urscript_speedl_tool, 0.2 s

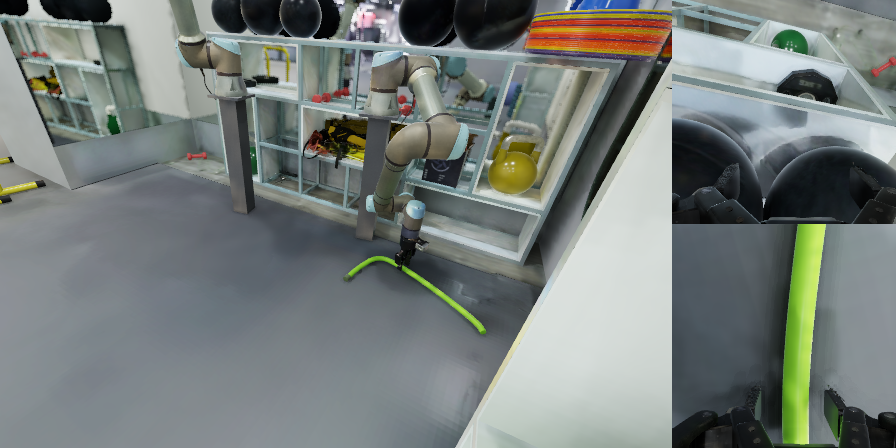R 363 867 1097, 0 100 0, -72 0 -69, 54. L -601 -156 2007, 15 88 45, -96 2 27, 88. Camera 890, 3 52 86, 100 -6 0

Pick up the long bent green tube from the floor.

speedl(in_tool([-0.003, -0.001, 0.022, 0.01, 0.03, 0.00]), a=5) # right
rq_move(212) # right
speedl(in_tool([0.000, 0.000, 0.000, 0.00, 0.00, 0.00]), a=5) # left
rq_move(0) # left
